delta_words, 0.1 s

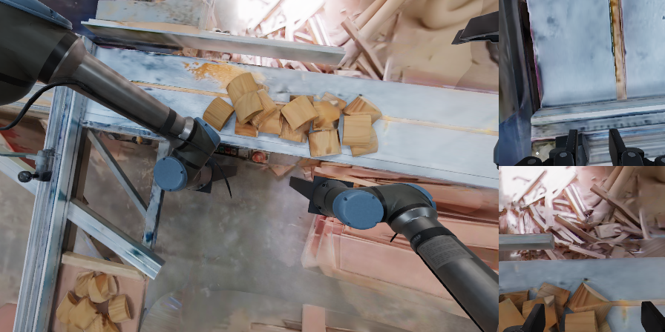R 403 349 236, 7 89 45, 98 1 -17, 88. L -830 590 518, 3 100 -5, -25 -4 -97, 31. Camera 857, -9 100 1, 100 9 0

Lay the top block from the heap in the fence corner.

L right 125 down 4 away 58 tipnear 4 cw 6 tipright 2 open 1
